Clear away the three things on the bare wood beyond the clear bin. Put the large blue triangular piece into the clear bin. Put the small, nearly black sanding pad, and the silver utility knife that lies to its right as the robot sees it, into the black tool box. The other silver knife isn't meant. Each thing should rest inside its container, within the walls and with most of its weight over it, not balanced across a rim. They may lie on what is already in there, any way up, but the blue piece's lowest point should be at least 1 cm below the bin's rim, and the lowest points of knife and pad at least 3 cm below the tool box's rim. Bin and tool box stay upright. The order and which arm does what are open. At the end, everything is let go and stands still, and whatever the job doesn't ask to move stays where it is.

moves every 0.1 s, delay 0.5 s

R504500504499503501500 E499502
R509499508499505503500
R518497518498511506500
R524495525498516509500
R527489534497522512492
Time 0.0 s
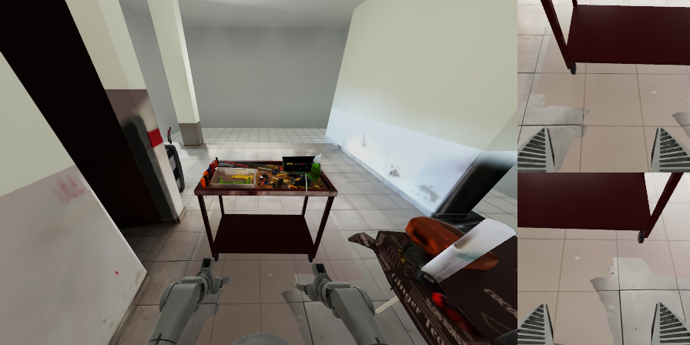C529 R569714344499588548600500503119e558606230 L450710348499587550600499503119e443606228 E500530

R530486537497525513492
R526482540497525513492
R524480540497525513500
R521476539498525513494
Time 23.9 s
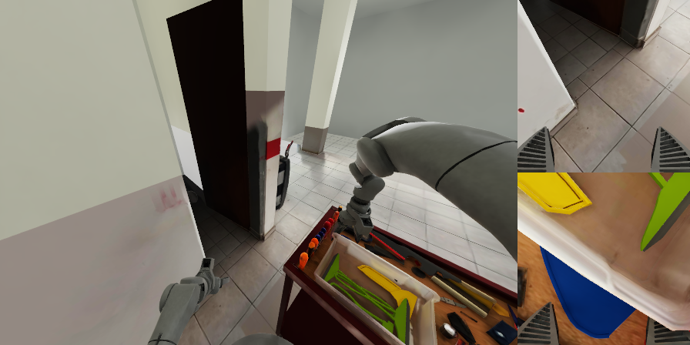C530 R605666369501600500401501512107e576522320 L446716350500587550600499502119e437612231 E500530

hold
R501505499
R502510499
R502508499
R502504500
R501501501501500500495
R501500501501500500495
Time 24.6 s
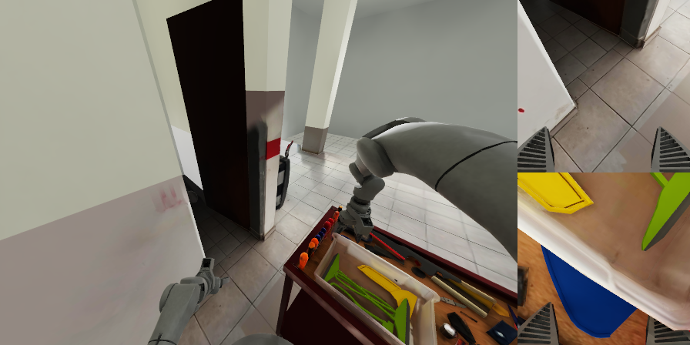C530 R605666369502600500401502512107e576523320 L446716350500587550600499502119e437612231 E500530

R501499501500500500491
R500500502500500500491
R500500501500500500491
R501500499500500500491
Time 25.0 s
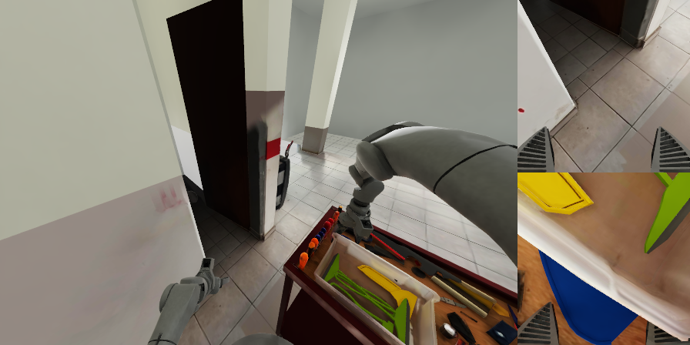C530 R605668368501600499401501512106e576524320 L446716350500587550600499502119e437612231 E500530

R501500499500500500491
R500501499500500500491
R500501500500500500495
R500500500500500500495
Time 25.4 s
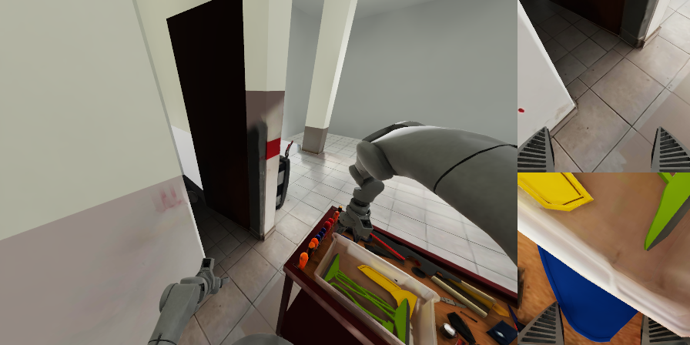C530 R605668369501600500401501512094e576524320 L446716350500587550600499502119e437612231 E500530

R502494501500500500495
R505488502500500500506
R512470506
R519456509
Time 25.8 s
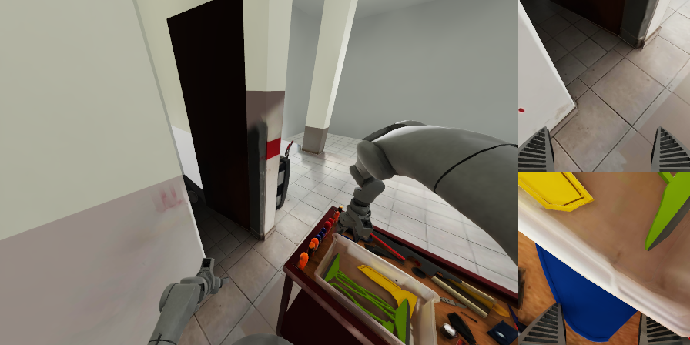C530 R605668369501600500401501512089e576524320 L446716350500587550600499502119e437612231 E500530

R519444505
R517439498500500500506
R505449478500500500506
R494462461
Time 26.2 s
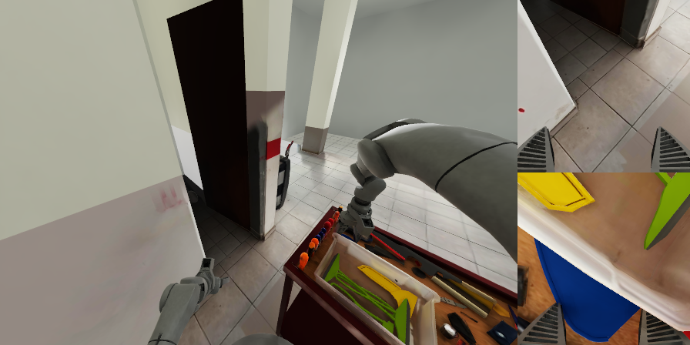C530 R606665369501600500401501512089e576522320 L446716350500587550600499502119e437612231 E500530

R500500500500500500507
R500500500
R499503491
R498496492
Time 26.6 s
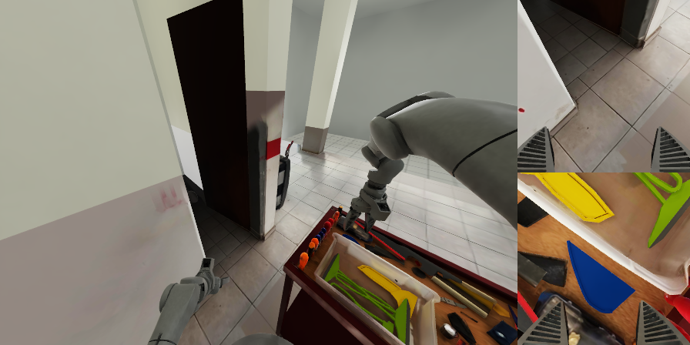C530 R613646367501600499401501512082e577511318 L446716350500587550600499502119e437612231 E500530

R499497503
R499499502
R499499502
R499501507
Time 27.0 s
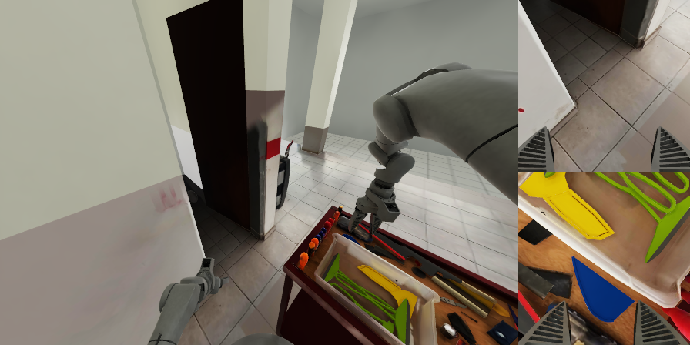C530 R613642359501600498401501513077e574502315 L446716350500587550600499502119e437612230 E500530

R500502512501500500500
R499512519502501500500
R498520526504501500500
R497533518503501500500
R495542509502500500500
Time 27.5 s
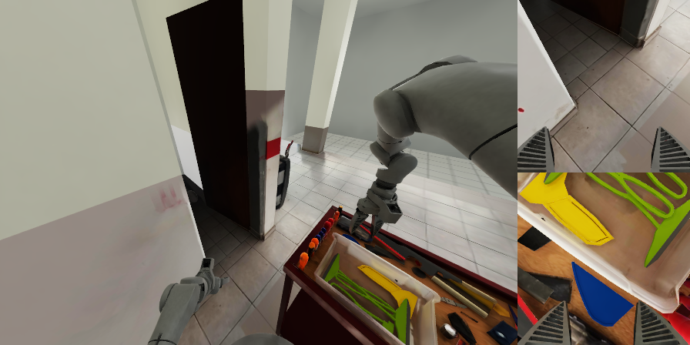C530 R612641361501600499401501512077e574502315 L446716350500587550600499502119e437612230 E500530

R495544501501500500514
R495542496501500500514
R496531495500500500524
R497522495500500501517
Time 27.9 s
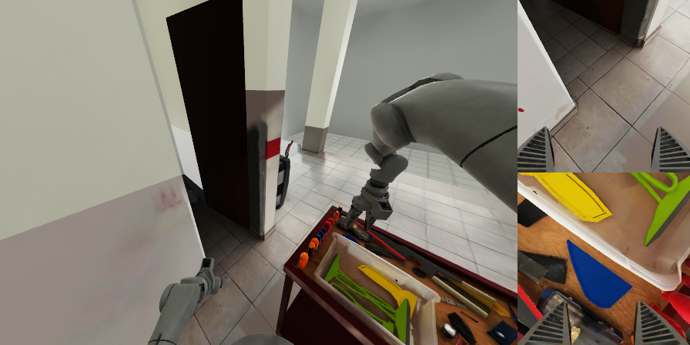C530 R612646369502600503401501513077e575507317 L446716350500587550600499502119e437612230 E500530

R499511498500501501509
R500505499
hold
R499501498
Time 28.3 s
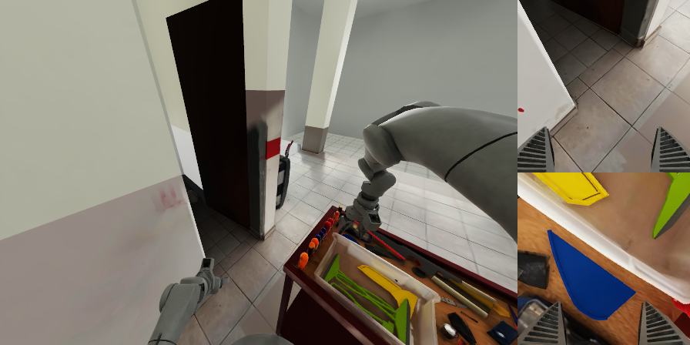C530 R610661371502600505401501513093e576516319 L446716350500587550600499502119e437612230 E500530

R499501498
R499501498
hold
R500505497
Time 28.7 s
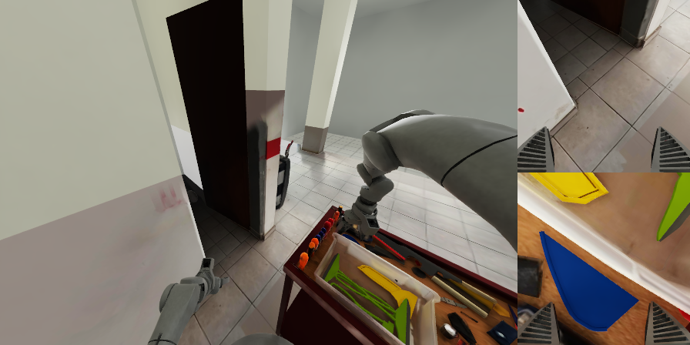C530 R610665370502600505401501513104e577519319 L446716350500587550600499502119e437612230 E500530

R500510495
R500508496
R500504499
R500501501500500499495
R500500502500500499495
R499499501500500500491
R499499501500500500491
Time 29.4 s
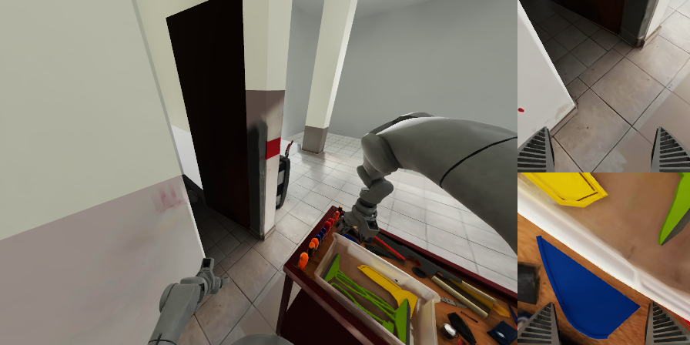C530 R610667369501600505401501514104e577520320 L446716350500587550600499502119e437612230 E500530

R499499501500500500491
R499499500500500500491
R500500500500500500491
R500500500500500500491
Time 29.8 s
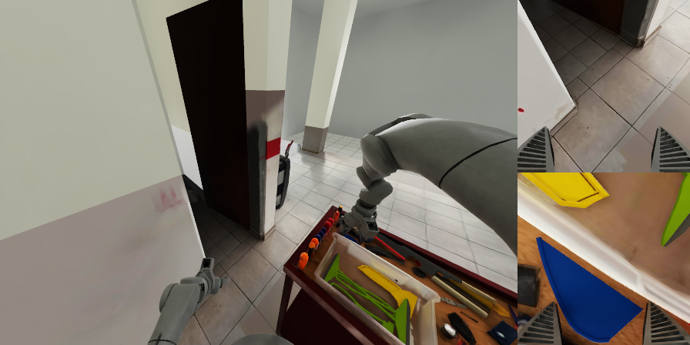C530 R610668369502600505401502514096e577521320 L446716350500587550600499502119e437612230 E500530

R500500500500500500495
R500500500500500500495
R500500500500500500495
R500493500500500500506
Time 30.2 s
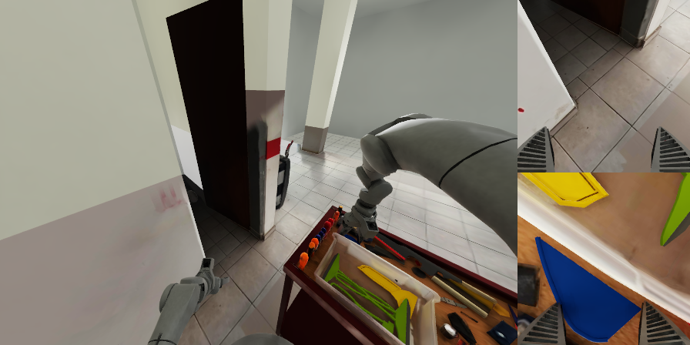C530 R610668369502600505401502514089e577521320 L446716350500587550600499502119e437612230 E500530

R501487500
R503470503
R506456504
R507443506
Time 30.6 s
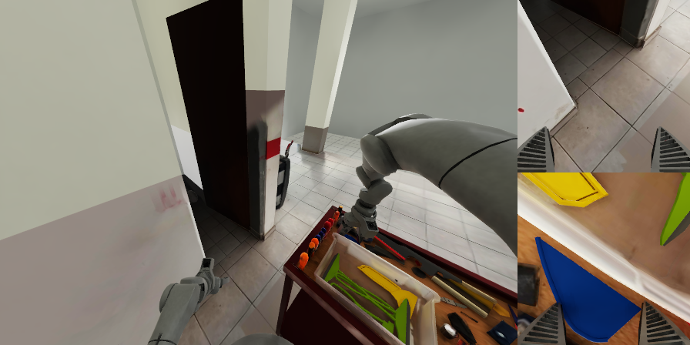C530 R610668369502600505401502514089e577521320 L446716350500587550600499502119e437612230 E500530

R507437506
R502447495
R497461483
R489478463
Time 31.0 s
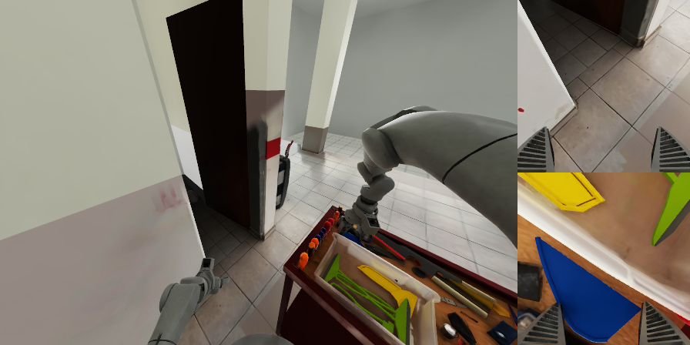C530 R609661369501600504401501514089e576516319 L446716350500587550600499502119e437612230 E500530

R482488450
R479493441
R479494440e487459473
R482501448e500468477
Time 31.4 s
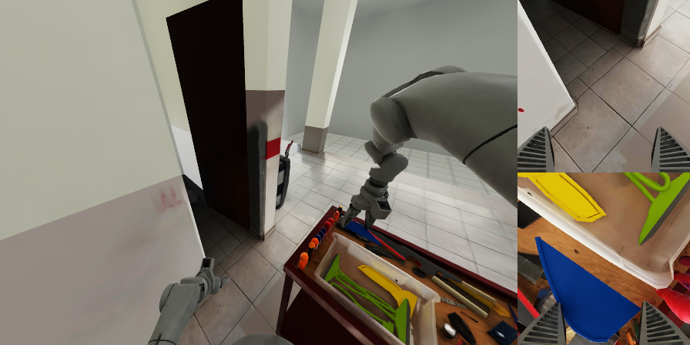C530 R610640366502600504401501515089e571500314 L446716350500587550600499502119e437612230 E500530

R486505458
R492524475
R497540488e521519513
R500546495e527527517
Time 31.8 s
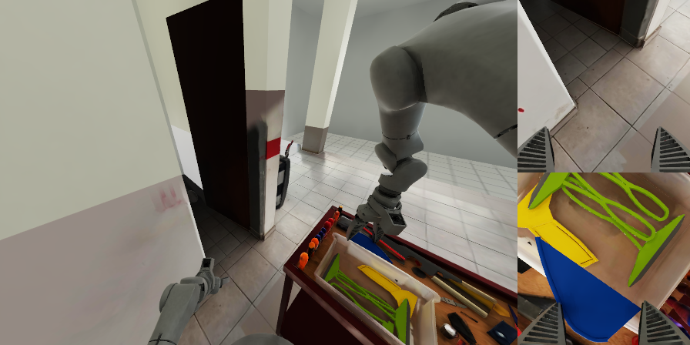C530 R601639342502600503401501514089e563487308 L446716350500587550600499502119e437612230 E500530

R500544496
R501532499
R501523499
R501511501
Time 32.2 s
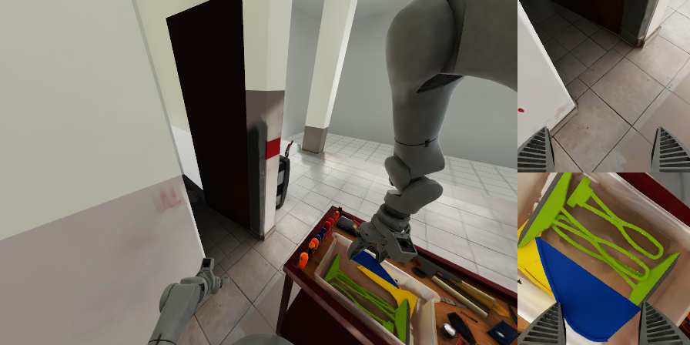C530 R597647331503600505401502514089e565484306 L446716350500587550600499502119e437612230 E500530

R501504501
R502500501
R501500502
hold
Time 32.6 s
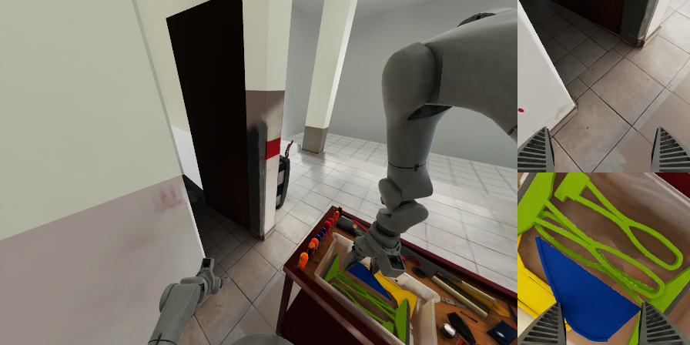C530 R597660330502600504401501514089e571493311 L446716350500587550600499502119e437612230 E500530

hold
hold
hold
R500500500500500500516
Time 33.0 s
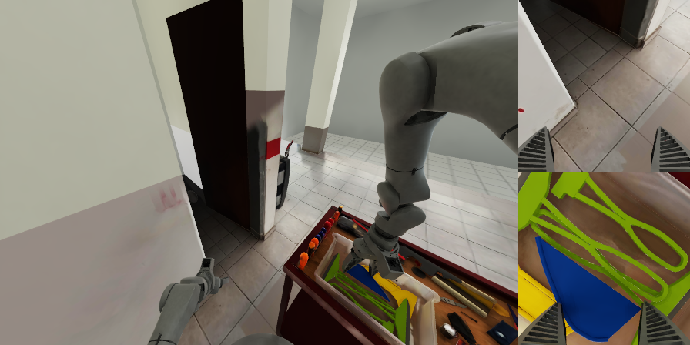C530 R597661330502600504401501514089e571494312 L446716350500587550600499502119e437612230 E500530

R500499500500500500516
R500499500500500500511
hold
R500492500500501500491
R500484499500502500495e504485491
R501466499500504500491e502471482
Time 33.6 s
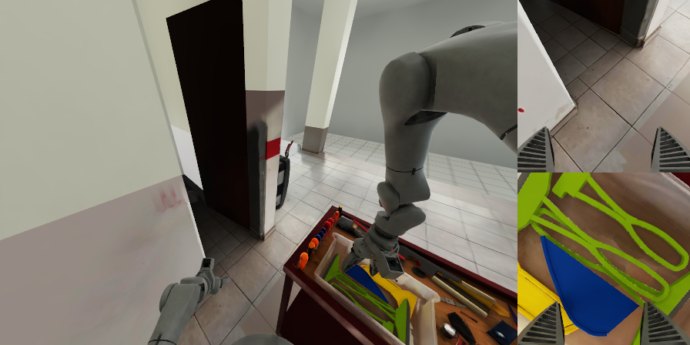C530 R597661330502600504401501514097e571494312 L446716350500587550600499502119e437612230 E500530

R500452500500506501491
R512454502500510501491
R523462504500514501491
R542479508499521501491
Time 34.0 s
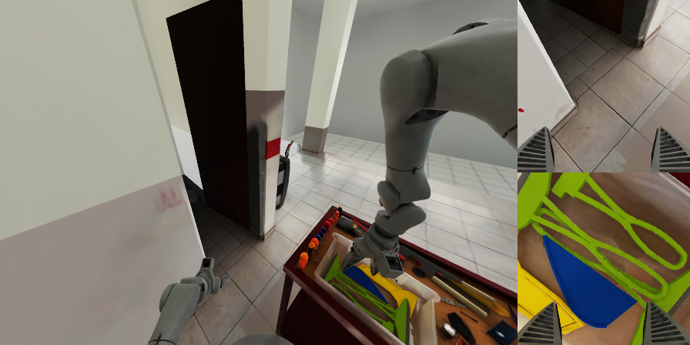C530 R597660331502600505401502515097e571492311 L446716350500587550600499502119e437612230 E500530

R556492510499526501491
R566501507498529502491
R571503505498531502491
R565504504498528502491
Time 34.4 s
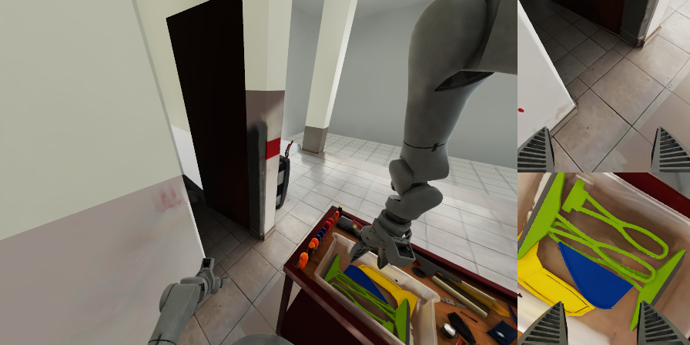C530 R602643330502600504404501529081e575483304 L446716350500587550600499502119e437612230 E500530

R557505502497525502491
R536519497498519502491e524536507
R518532491498514501491e513534509
R500544488498510501492
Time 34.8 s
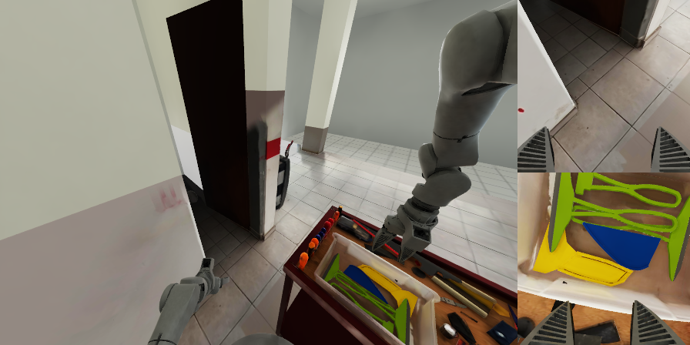C530 R628640336502600502423500564065e587488303 L446716350500587550600499502119e437612230 E500530

R492549486498507500500
R492539489498505500500
R496526490498503500500
R499512495
